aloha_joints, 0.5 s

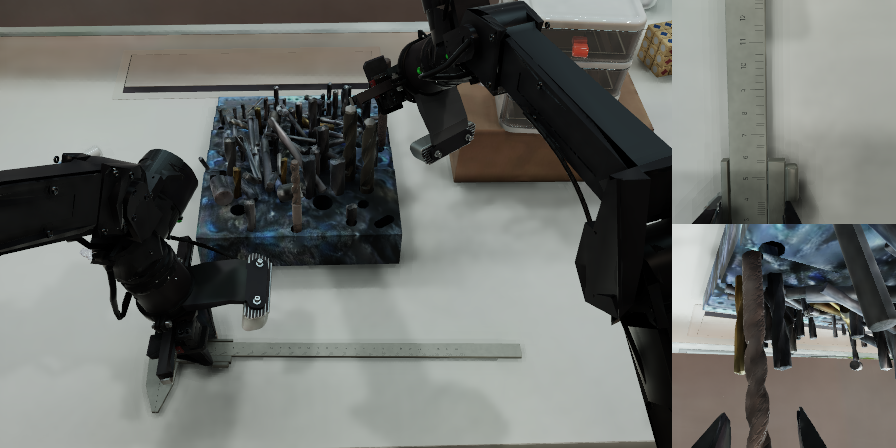R joints 18 140 136 -40 -11 169, 605 -85 139, 61 38 -70, -53 85 0, 33. L joints -21 112 75 -46 16 71, 328 126 14, -2 -30 -95, -100 5 1, 29. Camera -124 13 718, 66 -4 -75, -5 -100 1
[-0.364, 1.946, 1.302, -0.803, 0.276, 1.240, 0.34, 0.320, 2.438, 2.368, -0.697, -0.184, 2.947, 0.37]

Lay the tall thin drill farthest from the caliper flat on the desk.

[-0.364, 1.946, 1.302, -0.804, 0.276, 1.240, 0.21, 0.319, 2.438, 2.369, -0.698, -0.184, 2.947, 0.00]
